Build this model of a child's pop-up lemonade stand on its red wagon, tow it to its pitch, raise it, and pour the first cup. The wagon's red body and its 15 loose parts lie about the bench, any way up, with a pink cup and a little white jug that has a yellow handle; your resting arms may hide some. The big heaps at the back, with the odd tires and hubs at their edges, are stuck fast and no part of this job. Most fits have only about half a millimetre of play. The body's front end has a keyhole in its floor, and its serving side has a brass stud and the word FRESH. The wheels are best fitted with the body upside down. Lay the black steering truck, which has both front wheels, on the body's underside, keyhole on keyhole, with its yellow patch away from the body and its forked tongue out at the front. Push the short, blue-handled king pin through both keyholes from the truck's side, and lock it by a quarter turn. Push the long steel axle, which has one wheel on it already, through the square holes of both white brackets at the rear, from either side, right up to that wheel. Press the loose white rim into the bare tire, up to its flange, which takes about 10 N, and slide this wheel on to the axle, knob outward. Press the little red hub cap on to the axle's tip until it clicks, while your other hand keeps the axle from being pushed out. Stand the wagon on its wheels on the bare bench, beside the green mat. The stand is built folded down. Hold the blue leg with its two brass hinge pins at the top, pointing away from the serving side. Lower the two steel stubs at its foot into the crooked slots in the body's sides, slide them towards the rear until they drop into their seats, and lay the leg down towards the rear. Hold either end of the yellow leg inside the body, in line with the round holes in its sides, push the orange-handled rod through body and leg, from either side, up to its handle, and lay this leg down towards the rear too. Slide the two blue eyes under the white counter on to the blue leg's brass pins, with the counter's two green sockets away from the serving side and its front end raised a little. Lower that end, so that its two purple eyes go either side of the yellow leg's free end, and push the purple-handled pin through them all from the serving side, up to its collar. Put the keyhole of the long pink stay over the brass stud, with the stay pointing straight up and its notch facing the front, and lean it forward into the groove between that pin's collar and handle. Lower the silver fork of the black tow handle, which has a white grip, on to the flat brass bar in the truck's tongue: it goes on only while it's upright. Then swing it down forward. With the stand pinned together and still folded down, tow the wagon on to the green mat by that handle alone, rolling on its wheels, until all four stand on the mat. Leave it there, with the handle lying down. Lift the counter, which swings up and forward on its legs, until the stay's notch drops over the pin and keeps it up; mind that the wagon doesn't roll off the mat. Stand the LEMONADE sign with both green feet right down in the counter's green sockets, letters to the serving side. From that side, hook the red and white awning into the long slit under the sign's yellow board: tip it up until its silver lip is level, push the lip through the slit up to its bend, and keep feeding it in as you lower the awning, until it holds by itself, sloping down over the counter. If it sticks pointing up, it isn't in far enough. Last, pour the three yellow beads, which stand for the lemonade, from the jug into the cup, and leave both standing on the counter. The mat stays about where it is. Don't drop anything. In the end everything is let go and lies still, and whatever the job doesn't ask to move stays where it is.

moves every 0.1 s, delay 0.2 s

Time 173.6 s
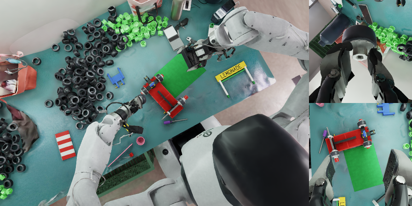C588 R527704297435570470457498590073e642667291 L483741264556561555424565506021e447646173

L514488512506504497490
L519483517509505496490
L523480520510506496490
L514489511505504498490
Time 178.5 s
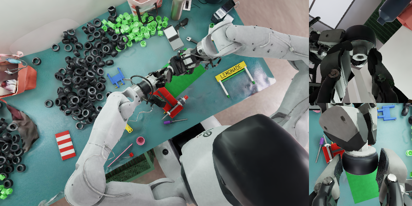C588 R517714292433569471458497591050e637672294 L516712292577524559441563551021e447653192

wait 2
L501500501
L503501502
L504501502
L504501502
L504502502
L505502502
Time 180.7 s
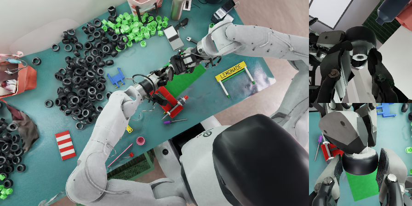C588 R518716294434570473459497591050e637672294 L518714293577524559441563551021e447653194

R498497496 L497499499
R499497497
R499498497
R499498497
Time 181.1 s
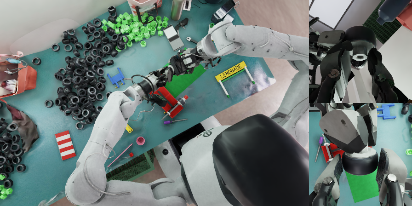C588 R517715293433569472459497591050e637672294 L517713293577524559441563551021e447653193

R499498497
R499498497
R499498497
R499498497
R499498497499500500514
R499498497499500500512
R499498498500499501510
hold
R501500502
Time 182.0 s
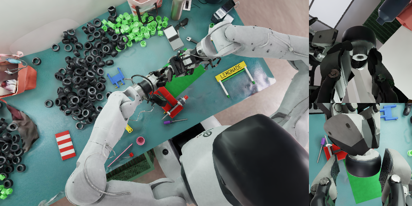C588 R517714291433569471458498591061e637672294 L517713293577524559441563551021e447653193

R501501502
hold
R508493504
R515485507
R521475510
R524472512
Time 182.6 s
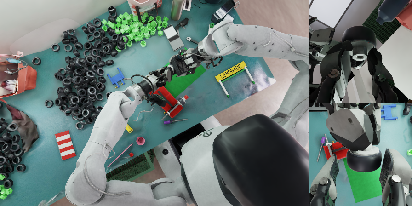C588 R520712293434569470458498591061e639672294 L517713293577524559441563551021e447653193

R514481509
R504493504
hold
hold
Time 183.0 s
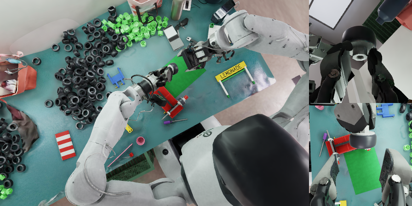C588 R526705296433568471458498591061e644670291 L517713293577524559441563551021e447653193

R508490492500499499483 L503506488496498497490
R516480484501498498483 L506513476492497494490
R517474482502498498490 L509516469490498492490
R520484479502497499500 L509515470490497492490
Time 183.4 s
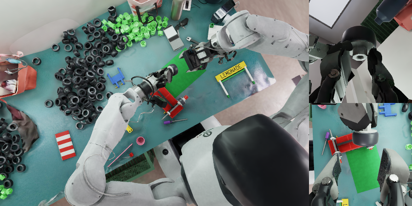C588 R530702293435570470457499590046e646669290 L517715289576525560442568546021e446654190

R524494477502497499500 L509516470490497493490
R526499475502497498500 L509515469491498493490
R515498485 L506509481495499496490e494510487
R513506486501498499500e510510496 L505510482493498495490e494511487
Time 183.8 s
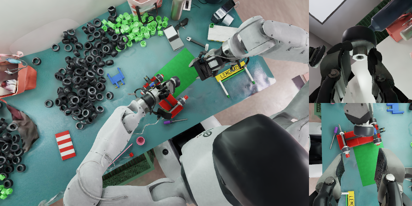C588 R539698283438572469453498588045e652669287 L520722277576525560448579533021e443656184

R519514481501497497500e514514494 L507514476490497492490
R519516480501497497500 L507515474491497492490
R510523489501497498500 L504514480491497493490
R504533496501498499500 L501515485490497493490
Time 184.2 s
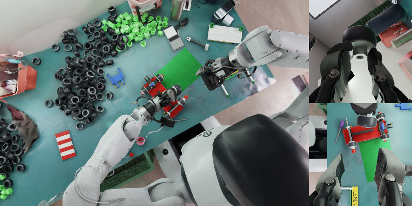C588 R545701276441574468450498587045e657672284 L522726269576525561454586522021e441660179

R503538497500498498500 L500516486490498493490
R502524497 L501509491495499495490
R501524497499498498500 L500509492495498495490
R501532498 L500513490492497493490
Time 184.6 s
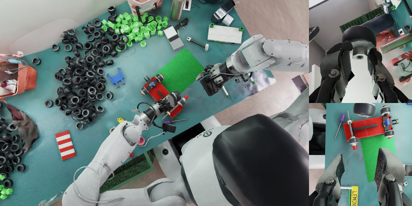C588 R546712276443576468448497585045e659676284 L521731265575526560460591511021e440662177

R503538496500498498500 L500516487490497493490
R503523497 L501509491494499496490
R502523497499498498500e499512502 L500509491494499495490e498508494
R501532498e498516503 L500512490492497493490e497511494
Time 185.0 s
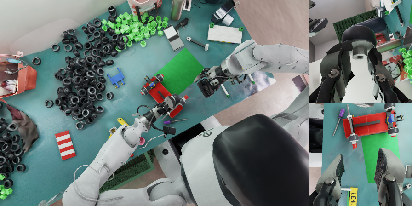C588 R547724275446577468446497584045e659680284 L521736261575526561467595499021e439665176

R502538496499498498500 L498515489491496493490
R502523496 L500510492494499495490
R502524496499498499500 L500510492494499495490
R501532498500498499500 L499513491492497494490
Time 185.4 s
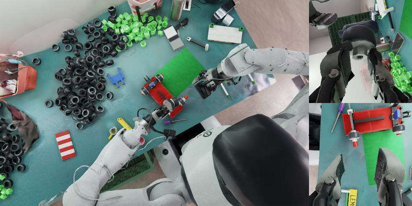C588 R548736275448579467444498583045e658684285 L520741258575526561476596488021e439668174

R503539496500498497500 L499515488491497493490
R502523496 L499509492494498495490
R502523496499498498500 L499510492494498496490
R501531498 L499513490492497494490
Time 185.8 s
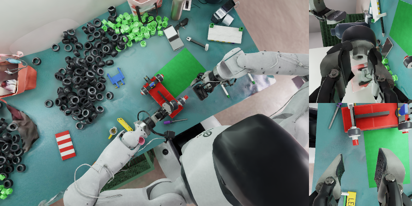C588 R548747274450580467442498581045e657687286 L519745254575527561485596477021e438670174

R502539496499498498500 L498516488491497492490
R502524496 L499509492495498495490
R502524497499498498500e496513501 L499510492494498496490
R501531498500498499500 L499512490492497494490
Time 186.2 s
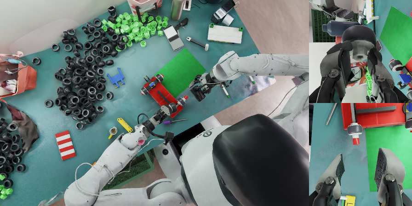C588 R548758274452581466440498580045e655690287 L519750251575527561493594467021e438672174

R502538495499498498500 L499516488490497493490
R502523496 L499510492494498495490
R502524496500498498500 L499510492495498496490e499509494
R501531498 L499512490492497494490e499510494
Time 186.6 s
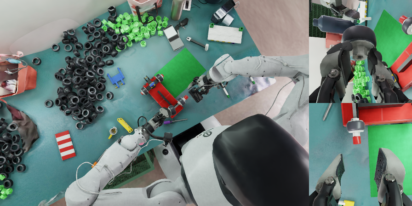C588 R549770273455582465437499578045e653696288 L518755248574528561502590457021e438675173

R503538496499498498500 L498515489491497492490
R503524496 L500509493495499495490
R502524496499498498500 L500510493495498496490
R501532497500498499500 L500512490492497494490
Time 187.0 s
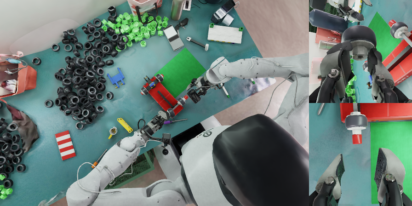C588 R549781273457583465436499576045e650700289 L517759245574528561511585448021e437678172

R503539496500498498500 L499515488490497493490
R503524496 L499510492494498496490
R502508497 L499513490493498494490
R500501498 L498519485489496490490
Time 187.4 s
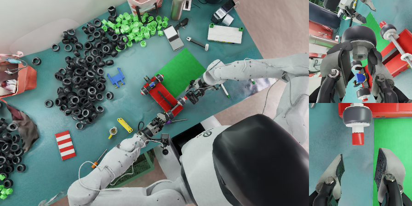C588 R550793273459584464434500575045e647703289 L516764241574529561520578440021e437680172

L498523482486495489490
L498523482486495489490
L498523483486495489490e501517495
L498524482486495489490e501517495
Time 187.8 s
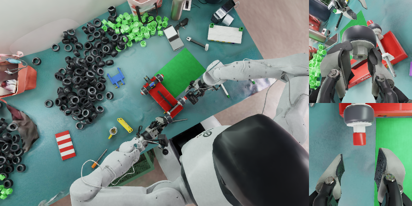C588 R550793273459584464434500575045e646704290 L514772236574528561535561429021e437685172

L497523483487494489490
L498523482486495489490
L498523483486495489490
L497524484487495489490
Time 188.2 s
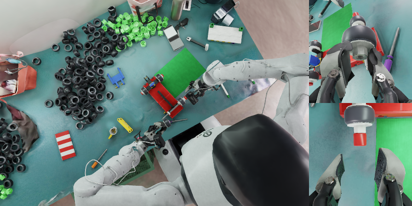C588 R550793272459584464434500575045e646704290 L513781229573529562550538422021e438691172

L491527492487495490490
L487527500488496491490
L489520503493498494490
L491516503495498496490e504513501
